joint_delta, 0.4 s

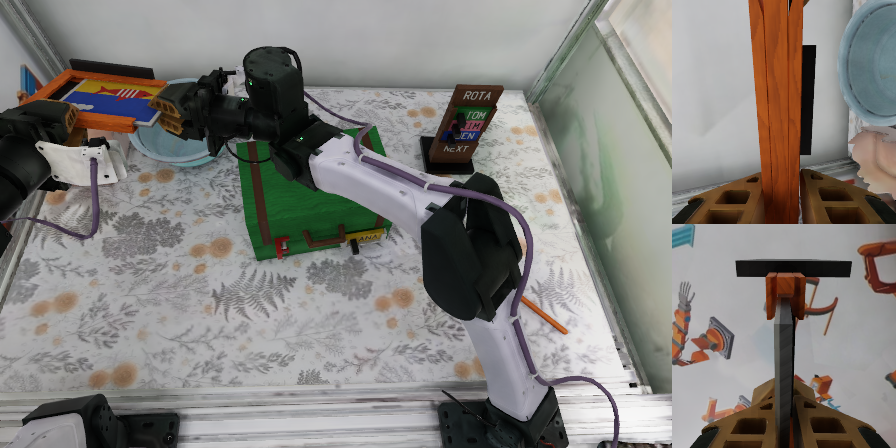R joints 43 131 111 19 -37 104, 410 212 292, 18 98 -1, -27 4 -96, 5. L joints 8 60 51 -8 17 96, 370 308 307, 95 -17 -28, -27 5 -96, 14. Camera -5 1 702, 48 -7 -88, -4 -100 6

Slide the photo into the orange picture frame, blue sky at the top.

R519606664427467512495 L498501501506508499486
